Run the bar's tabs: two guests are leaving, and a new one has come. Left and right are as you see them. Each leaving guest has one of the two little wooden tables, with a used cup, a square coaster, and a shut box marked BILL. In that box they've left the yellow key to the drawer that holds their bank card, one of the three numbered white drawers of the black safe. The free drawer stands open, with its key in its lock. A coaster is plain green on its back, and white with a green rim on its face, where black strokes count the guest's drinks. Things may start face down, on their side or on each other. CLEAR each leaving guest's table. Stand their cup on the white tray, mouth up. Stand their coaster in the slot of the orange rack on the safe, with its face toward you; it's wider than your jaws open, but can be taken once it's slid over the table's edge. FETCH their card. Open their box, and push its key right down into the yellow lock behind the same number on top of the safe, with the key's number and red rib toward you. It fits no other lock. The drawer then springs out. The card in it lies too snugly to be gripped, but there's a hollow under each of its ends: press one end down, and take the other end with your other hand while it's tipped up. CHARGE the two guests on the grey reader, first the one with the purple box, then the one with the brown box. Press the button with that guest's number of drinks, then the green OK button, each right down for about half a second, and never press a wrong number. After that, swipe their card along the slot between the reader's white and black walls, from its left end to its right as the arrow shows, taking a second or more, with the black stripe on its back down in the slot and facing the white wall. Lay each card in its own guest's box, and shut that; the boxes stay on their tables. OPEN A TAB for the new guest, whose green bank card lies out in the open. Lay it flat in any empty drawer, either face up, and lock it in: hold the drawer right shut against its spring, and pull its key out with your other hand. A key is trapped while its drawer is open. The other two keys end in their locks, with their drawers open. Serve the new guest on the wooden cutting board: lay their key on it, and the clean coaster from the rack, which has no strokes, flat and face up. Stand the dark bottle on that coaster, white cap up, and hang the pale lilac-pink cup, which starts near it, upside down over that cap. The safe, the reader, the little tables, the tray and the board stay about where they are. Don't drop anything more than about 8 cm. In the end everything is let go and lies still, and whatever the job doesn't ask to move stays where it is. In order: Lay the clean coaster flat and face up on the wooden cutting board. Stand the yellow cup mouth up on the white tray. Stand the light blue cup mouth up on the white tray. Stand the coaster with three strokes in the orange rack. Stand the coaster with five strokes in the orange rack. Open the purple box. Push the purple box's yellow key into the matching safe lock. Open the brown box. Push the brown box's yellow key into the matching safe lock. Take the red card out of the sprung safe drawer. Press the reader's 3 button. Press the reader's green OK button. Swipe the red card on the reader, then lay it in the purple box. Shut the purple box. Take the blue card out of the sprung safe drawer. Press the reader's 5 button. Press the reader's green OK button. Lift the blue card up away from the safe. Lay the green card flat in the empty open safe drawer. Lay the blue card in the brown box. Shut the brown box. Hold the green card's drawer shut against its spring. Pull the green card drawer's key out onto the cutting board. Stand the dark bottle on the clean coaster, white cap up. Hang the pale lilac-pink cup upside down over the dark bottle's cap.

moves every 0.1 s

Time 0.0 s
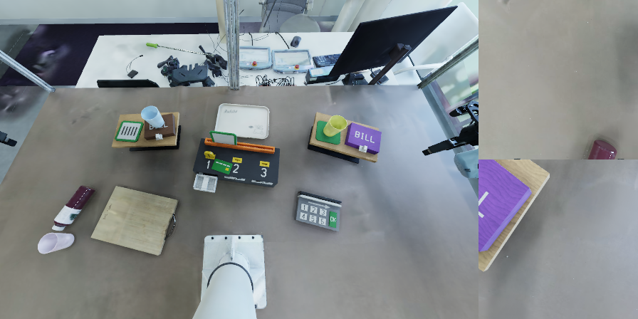C569 R694647312504600501597496525088 L289629314498600498600502496087

R473497506503502500500 L528501503500494500460
R446494512507505501500 L555501506500488500460
R421491518510507502500 L582502509501483500460
R404489521512509502500 L599502511501479500490
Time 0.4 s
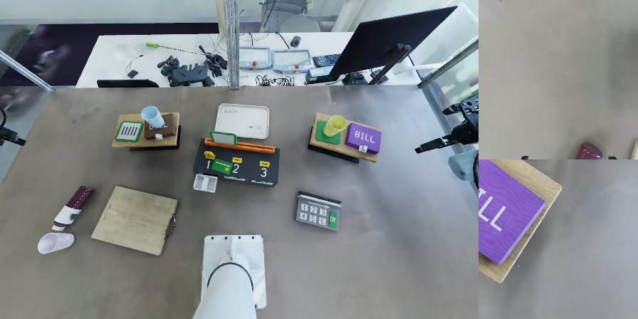C569 R684646315504600505597495522088 L299629315498600498600502504067

R395488523513509503500 L608502512501478500465
R390488524513510503500 L613502512501477500480
R388487524513510503500 L615502512501476500493
R387487525514510504500 L616502512501476500492
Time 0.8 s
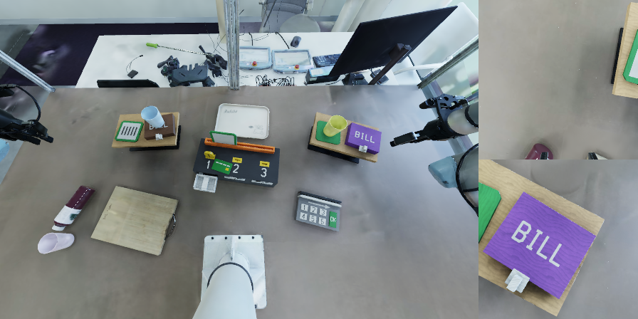C569 R659644320503599515599495513088 L325630318498600499597502523040

R386486524514509504500 L616502512501476500500
R386486524514509505500 L616502511501476500500
R390487523513509505500 L616502511500476500500
R394487522513509505500 L616502511500475500500
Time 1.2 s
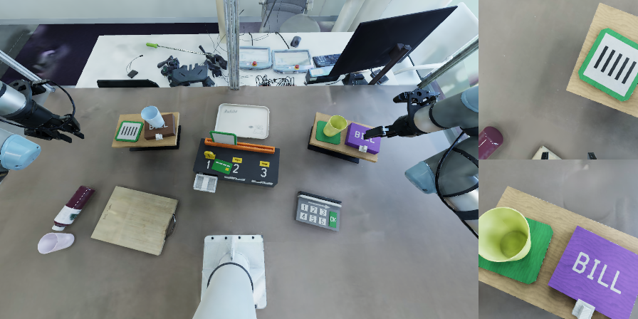C569 R632641327502597526600497505088 L353630321499600499591502542039

R413489518510507504500 L617502511500475500500
R430491514508506503500 L617502511501475500500
R454494509505504502500 L617502511501476499500
R472496505503502502500 L617502511501476499500
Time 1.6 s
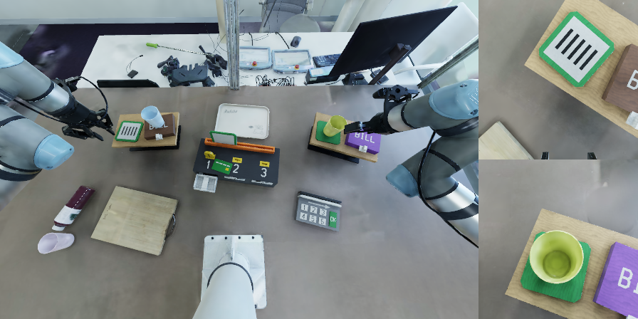C569 R616639330501595533600499500088 L377631324499600499581502558039

R485498503 L616503511501476499500
R492499501 L616503512500476500500
R496499501 L616503512500475500500
R497499501 L616503512500475500500
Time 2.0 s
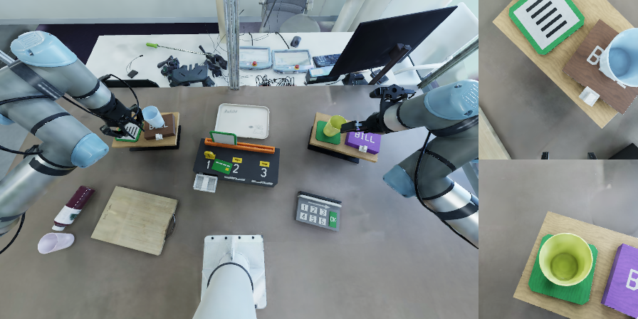C569 R612639331500594534600500499088 L408632327499600499566501575039

L616502511501475500500
L616502511501476500500
L616502511501476500500
L617502511500476500500
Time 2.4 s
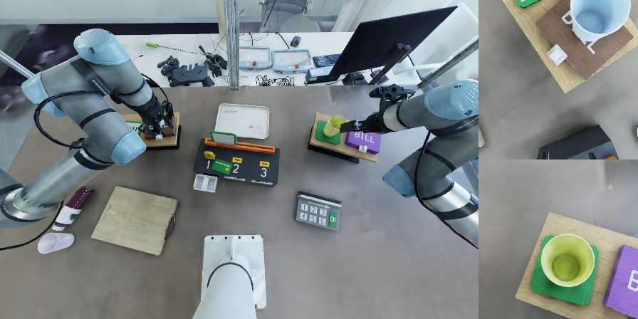C569 R612638331500594534600500499088 L435632330499600500550501587039

L617502511500476500500
L617502511500475500500
L612502511500476499500
L608502510501477499500
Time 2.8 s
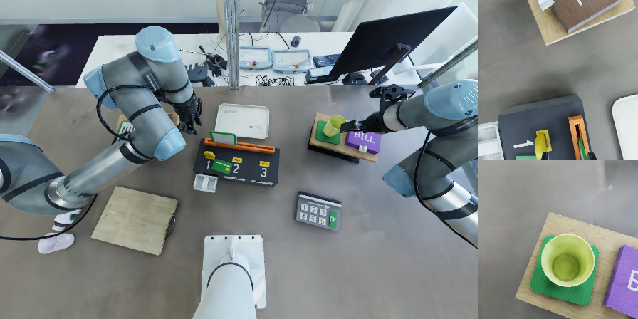C569 R612638331500594534600500499088 L463633333499600499531501595039

L589501508501481499500
L571501506500485500500
L547500504500491500500
L529500502500495500500
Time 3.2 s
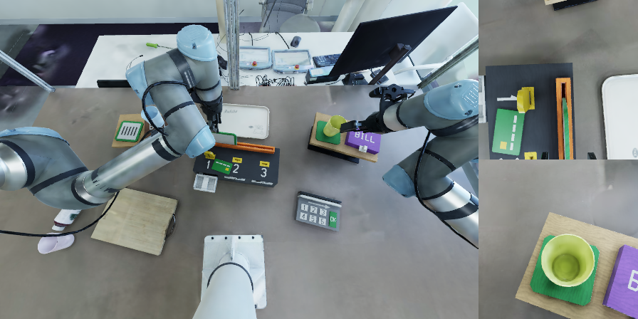C569 R612638331500594534600500499088 L480634334500600500518500598039

L516499501
L509499500
L505499500
L503500500
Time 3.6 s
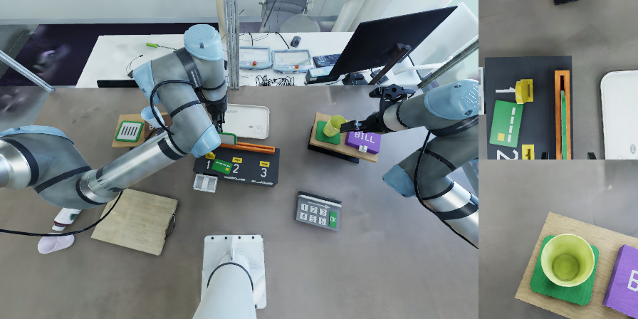C569 R612638331500594534600500499088 L483633334500600500516500599039

hold
hold
hold
hold
hold
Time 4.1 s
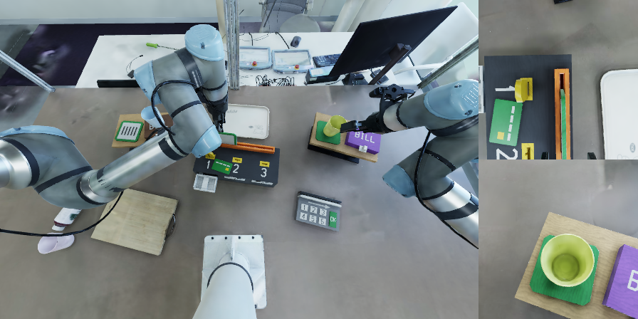C569 R612638331500594534600500499088 L484634334500600500516500599039

R500514515 L499515499500499500488
R500527530 L498530497500499500488
R499539543 L498541497500499500488
R499547552 L497548497
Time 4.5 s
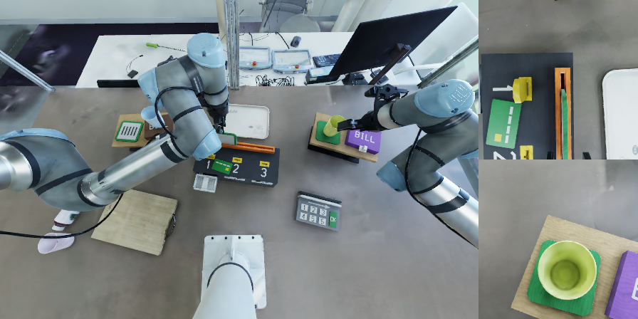C569 R612642335500594534600500499088 L484637334500600500516500599030

R498546548 L497545498
R498543542 L498539499
R498537532 L498528499
R498531525 L498518500
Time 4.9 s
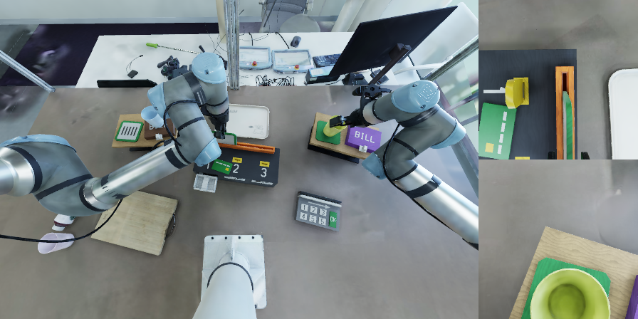C569 R612654347500594534600500499088 L484648334500600500516500599027

R499522517 L498511500500500500472
R499514510 L498506500500500500472
R499508505501500500460 L498504500500500500472
R498503502501500500460 L498502500
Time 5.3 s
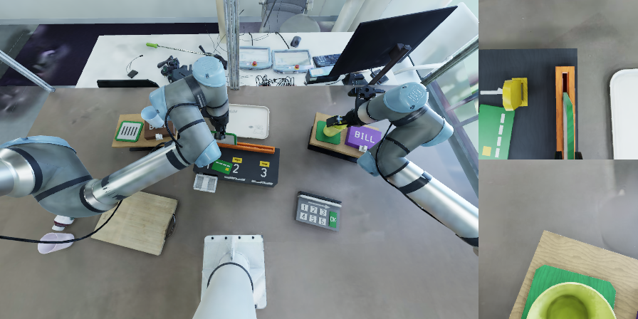C569 R612658350500594534600500499088 L484650334500600500516500599010

R498501501500500500460 L498501500500500501485
L499500500500500501494
R499500500500500500460 L499500500500500501494
R499500500500500500460 L499500500500500501494
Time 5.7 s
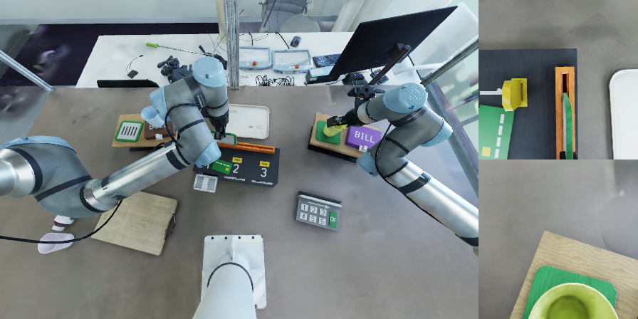C569 R612658350500594534600500499077 L484650334500600500516500599006

R499500500500500500460
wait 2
R497483501 L499485499
R494466503 L499470499
R474464511 L499456499
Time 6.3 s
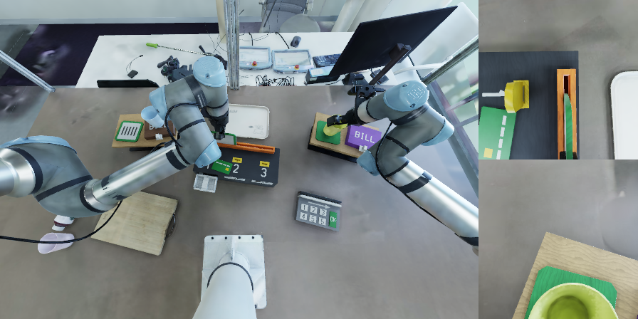C569 R611656350500594534600500499077 L483649333499600500516500599006

R455466520 L500442500
R433478529 L481442485
R417487535 L463445469
R406495539 L442455455497500500494
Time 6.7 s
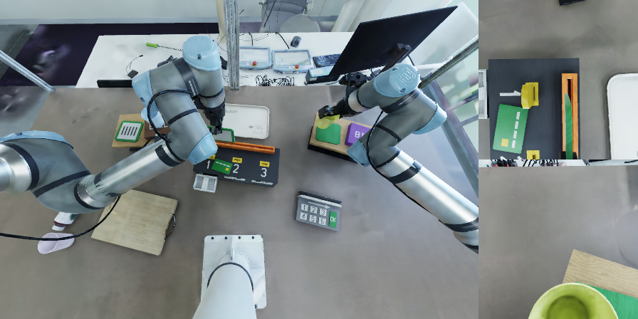C569 R600649355500594534600500499077 L481637332499600500516500599006

R401499541 L426466446495500501494
R398501542 L414483445488500502494
R396502543 L407497447482501503494
R396502543 L401511451476501505494
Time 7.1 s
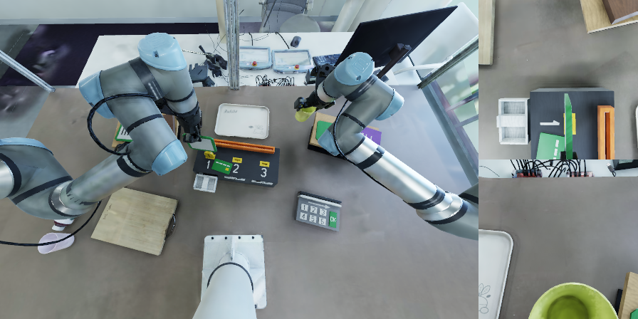C569 R576649366500594534600500499077 L463631319498600494516506598006

R396502543 L398520454472502505494
R397504542 L397526456470502506494
R398506541 L396528457468502506494
R407518536 L396530457468501506494
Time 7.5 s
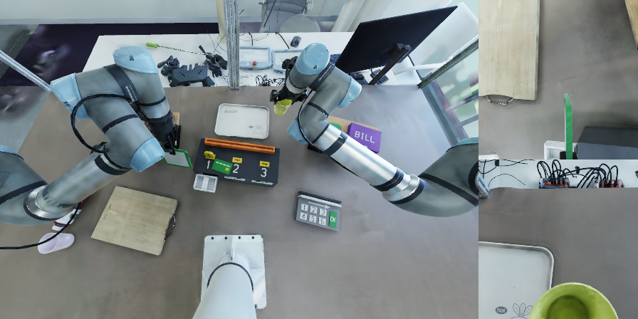C569 R549650377500594534600500499077 L436637307491594468517533593006

R415529532 L396530458467501505494
R431551523 L396531458467501505494
R444569516 L396531458467501505494
R459578509 L397532458468501505494
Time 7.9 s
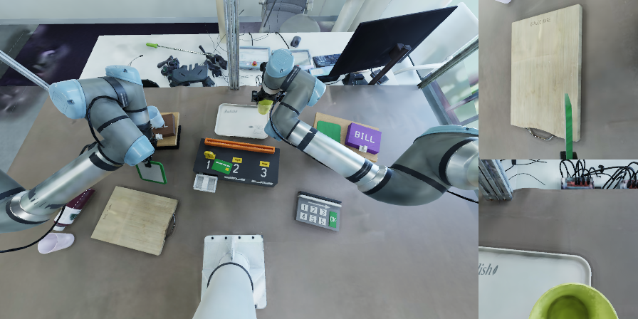C569 R531661384500594534600500499077 L410645297486581443516558580006

R469581505 L398532457468501505494
R480568502 L403537454472500504494
R488554501 L407542452476500503494
R493540500 L415551448483500502494
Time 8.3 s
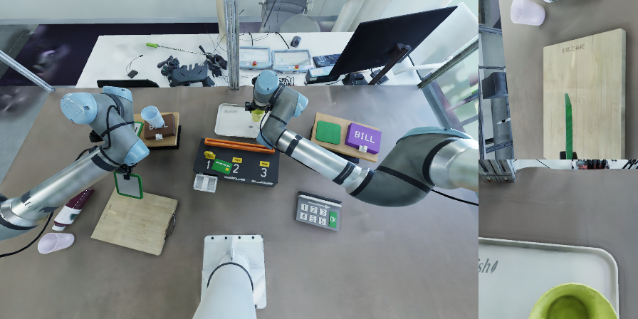C569 R526677384500594534600500499077 L389653288483567427514575565006

R497530500 L422558444489500502494
R498519500 L433562444493500501494
R499512500 L441562446496500501494
R499506500 L458553460
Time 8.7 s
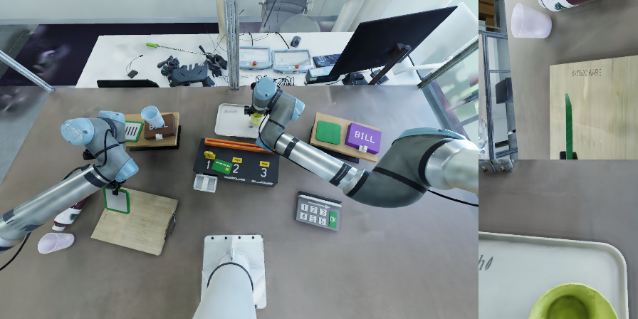C569 R525684384500594534600500499077 L369669273482559421513581558006

R499503500 L473543474
L486533485
L494527493
L498518497
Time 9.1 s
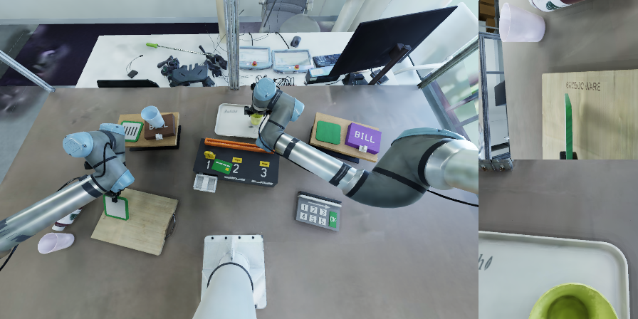C569 R525684384500594534600500499077 L364679268482558421513581557006

L500511499
L500506500
L501502500
hold
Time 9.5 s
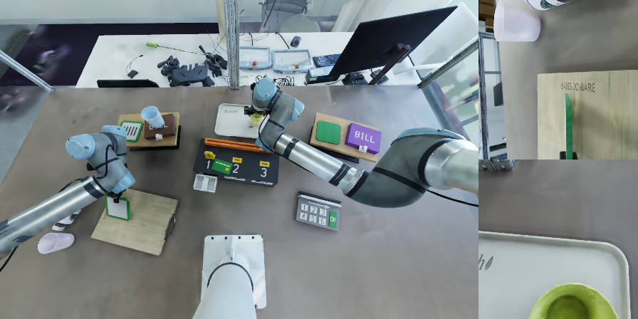C569 R525684384500594534600500499077 L364681268482558421513581557006

hold
hold
hold
R500500500500500500514 L501498501501500499524
R500500501500500500511 L501498502501500499524
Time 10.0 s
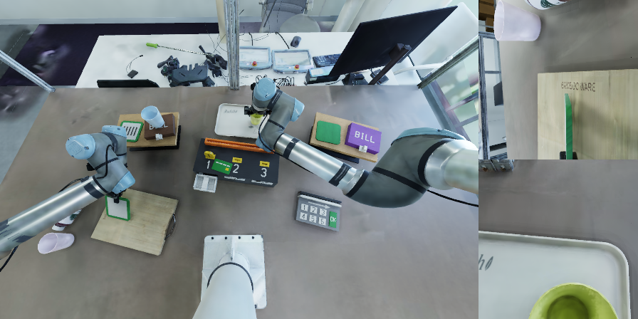C569 R525684384500594534600500499077 L364681268482558421513581557006

R501481494500500500511 L502501505501500499524
R501463487500500500511 L501505508500500500524
R512440485500500500510 L502512512500500500515
R524424486 L503518516
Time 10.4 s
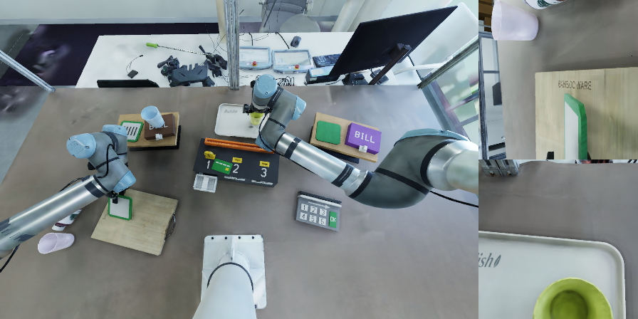C569 R524677382500594534600500499088 L365682269482559421513581557029

R539418488501501499500 L503522519
R551418490 L503524519
R569436490504505498463 L504519521
R584454489506507498463 L504513522
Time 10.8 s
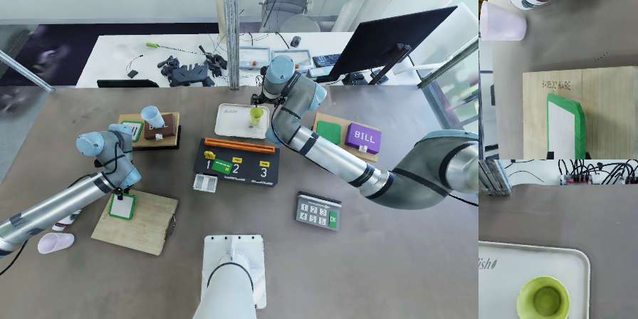C569 R535658380501593536600500498088 L366687274482559421513581557029

R597474488509510497463 L505488524
R607487487511512497490 L504463526
R612496487512512497477 L506447527506505494500
R615500486513513497492 L508439528511510487500
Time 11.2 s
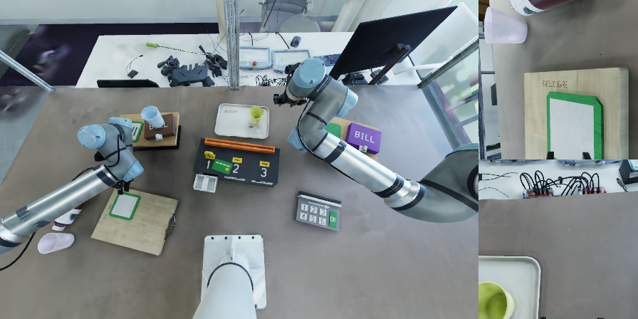C569 R559654377507590543599498489051 L367681280482560422515580558029

R615502487514513497500 L511443529520519478540
R616502486514513498500 L512450530526526472540
R616502486514513498500 L513456531532533469540
R616502486514512498500 L515460532535538468540
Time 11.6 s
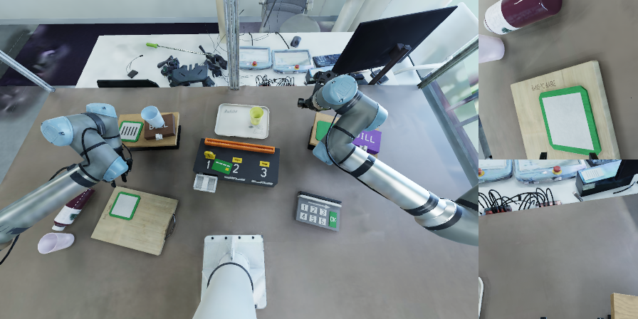C569 R583655374513585551598498480051 L370670286483574435537566566042

R612505487514512498500 L516461532537542470540
R608508487514511499500 L518461532538544472530
R584525490511509499500 L518461532539546476518
R561542492508506499500 L518461533540548480518
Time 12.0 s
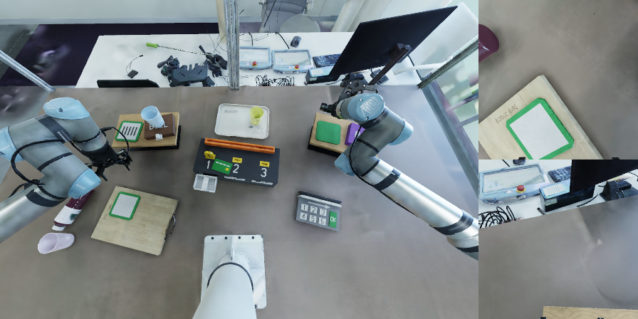C569 R609657371519579558595499470051 L373661293487593467573532561079

R538545495505504500500 L519460533540549485508
R522544496502502500500 L520461533540549489500
R512532498 L523461538538545493500
R506520498 L525461543535541496500
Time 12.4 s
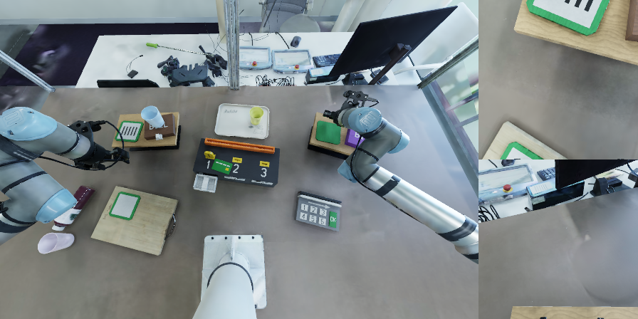C569 R618667370521577561594500467051 L378651303494600508596504528087

R504512499 L530462552530533499500
R503506499 L534463559525527501500
R502503499 L540465569518519501500
R502502499 L545466577512513501500
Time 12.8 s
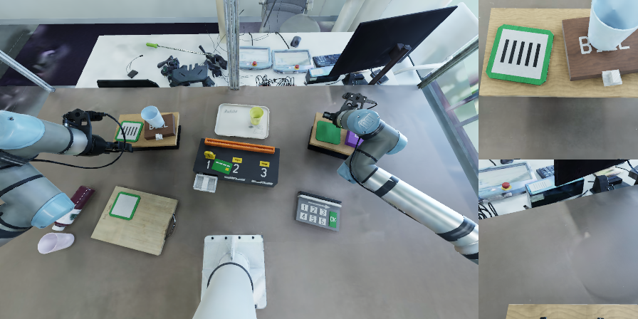C569 R618669370521577561594500467051 L386642316499595530600499504087

R502501499 L545468581507507501500
L545470581504504501500
L538475568
L530480555
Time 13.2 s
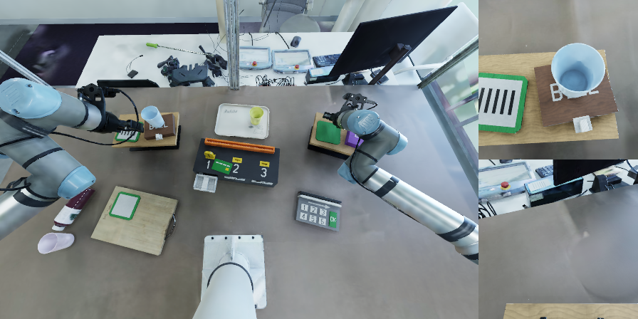C569 R618669369521577561594500467051 L396636333500594534600500500087

L520487536
L511492522
L506496512
L502498507
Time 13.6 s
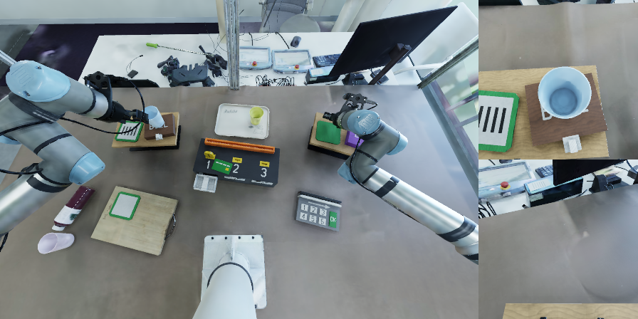C569 R619669369521577561594500467051 L401633341500594534600500499087

L500499504
L500500502
hold
hold
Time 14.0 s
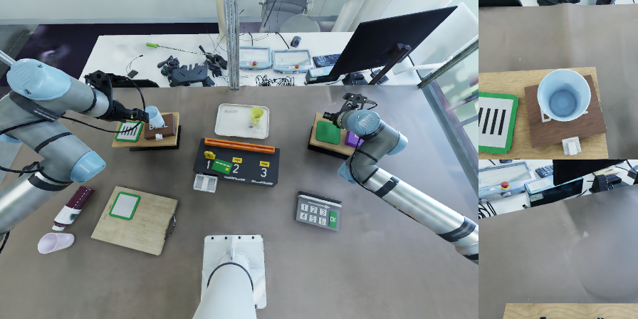C569 R618669369521577561594500467051 L401633342500594534600500499087

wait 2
R500505501 L500513516
R500510501 L500526532
R500513500 L500537547
R500514500 L501545556
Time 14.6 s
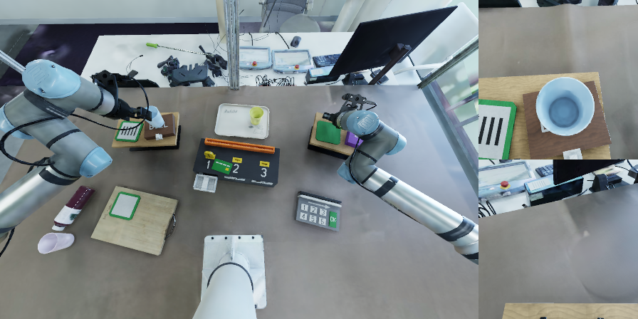C569 R618671370521577561594500467051 L401638348500594534600500499087

R498511495 L501544551
R497508491 L501542544
R495505485 L500536534
R494503480 L500531526
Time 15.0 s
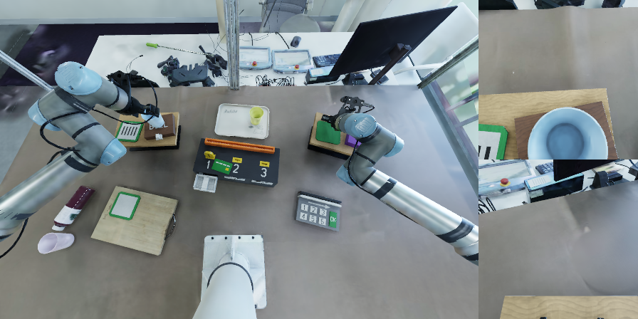C569 R618673368521577561594500467051 L401648359500594534600500499087

R492502477 L501522517
R492502475 L501514510
R491501474 L502508504500500500460
R492501473 L502503501500500500460
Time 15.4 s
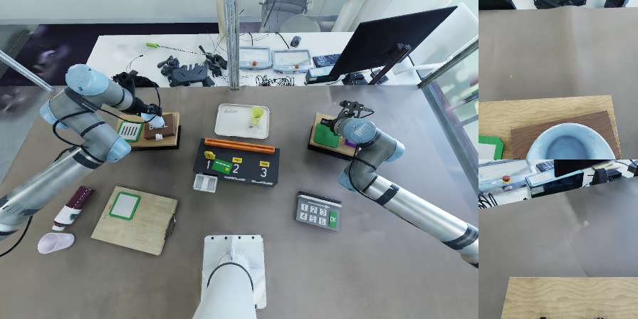C569 R616673363521576561594500467051 L401652362500594535600500499087

R492501473 L502501500500500500460
R492501473
R492501474 L502500499499500499460
R492501476 L501501499499500499460
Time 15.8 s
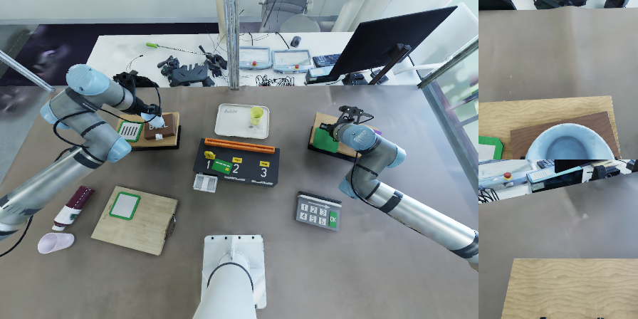C569 R614673357521576561594500467051 L401652363500594535600500499077

R494502482 L501501499499500499460
R497502488
R499502493
R500501496
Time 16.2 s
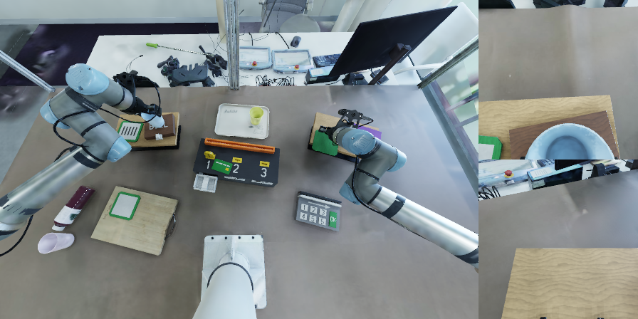C569 R612673353521576561594500467051 L401652363500594534600500500077

R500501497
R500501498
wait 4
R500488500501501500500 L504484500
R500474500501503501500 L507468501
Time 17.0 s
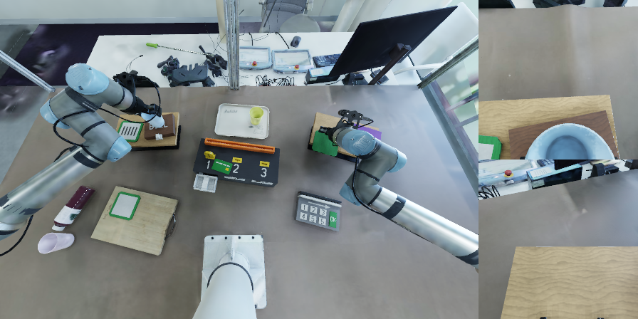C569 R612673353521576561594500467051 L401652362501594534600500500077

R495471487510515510490 L530467509
R492471476518526519490 L551470518
R487478461528538530490 L573481526
R483484450535545539490 L588491531
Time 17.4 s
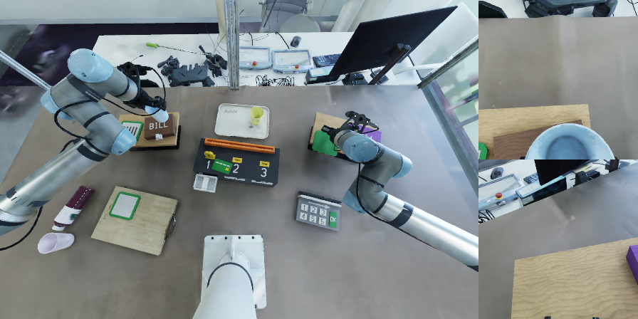C569 R610666347524571566586517451042 L412644366501594534600499500077

R480488443539548546500 L598498533
R479490440542548551500 L602501535
R477490437545547556500 L605502535
R477491435547545559500 L606502536
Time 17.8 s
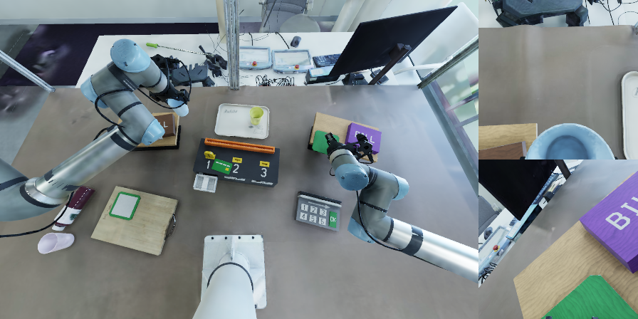C569 R606664335527559576552558437041 L435644374501594534600499500077

R480492446540536550500 L581501527
R480496447539533550500 L581501527
R480500448539530550500 L583501528
R484514460531522539500 L587507529
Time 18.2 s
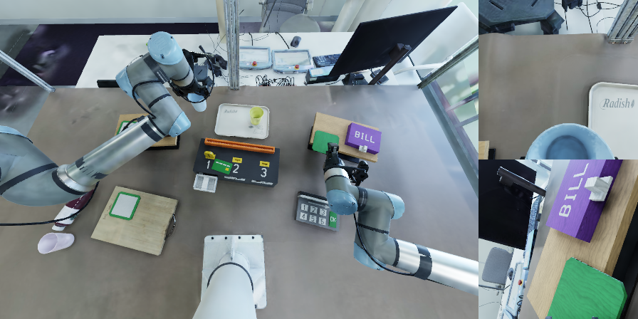C569 R603663325530547583516583447041 L453645380501594534600500500077

R488527471523515529500 L590513530
R492531482516509520500 L582528526
R495532491509505511500 L574542521
R497524496505502506500 L559562515
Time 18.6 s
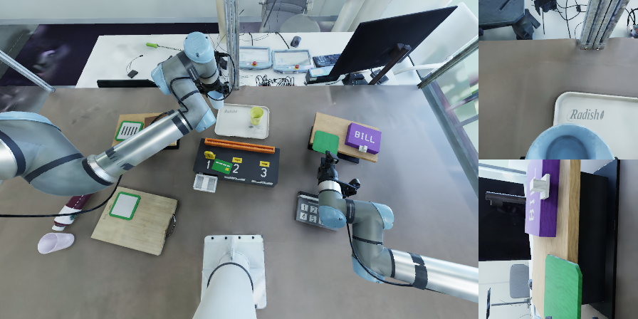C569 R601670319531538587489592463041 L476651388501594534600500500077

R498516499502501503500 L546579509
R499509500 L534584505
R499504501 L525585502
R499502501 L516569500
